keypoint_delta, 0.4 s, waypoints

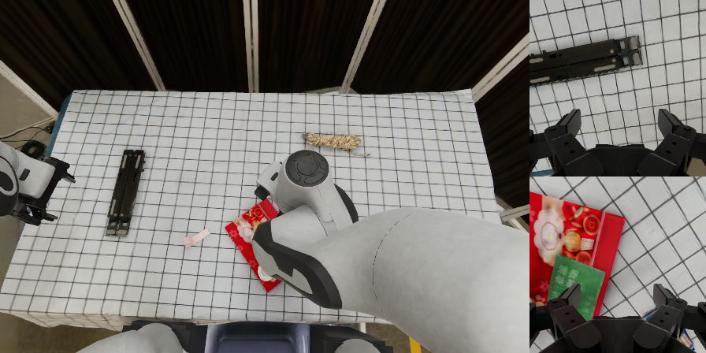R 65 762 193, -1 100 2, 64 -1 77, 81. L -480 673 208, 0 100 0, -23 0 -97, 85. Camera 838, 0 93 37, 100 0 0

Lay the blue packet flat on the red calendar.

R632510509552499488448502503 L500500500499500496501500504
